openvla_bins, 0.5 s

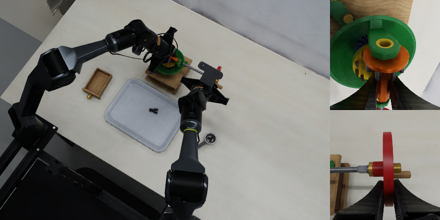R 150 -84 1215, 33 -29 90, 86 48 -16, 10. L 22 -184 1271, 44 20 88, 46 -89 -3, 15. Camera 1307, 0 -31 -95

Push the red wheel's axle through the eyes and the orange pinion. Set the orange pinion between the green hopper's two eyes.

128 128 128 128 128 128 0 128 129 128 134 131 126 0
